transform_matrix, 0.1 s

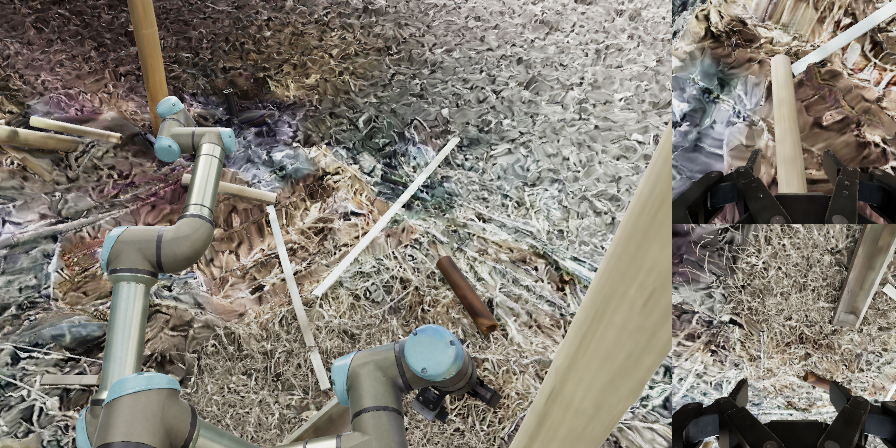R 373 -259 413, 50 -1 -86, 0 100 -1, 88. L 651 830 161, 32 -15 -94, -87 -44 -23, 70. Camera -211 -458 1352, 54 48 -69, 66 -75 0
right matrix: -0.863 -0.005 0.505 0.373 -0.010 1.000 -0.007 -0.259 -0.505 -0.011 -0.863 0.413; gripper: 0.088
left matrix: 0.382 -0.867 0.322 0.651 -0.884 -0.444 -0.148 0.830 0.271 -0.228 -0.935 0.161; gripper: 0.070

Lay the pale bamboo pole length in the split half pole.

left matrix: 0.387 -0.866 0.318 0.652 -0.883 -0.447 -0.145 0.830 0.268 -0.225 -0.937 0.157
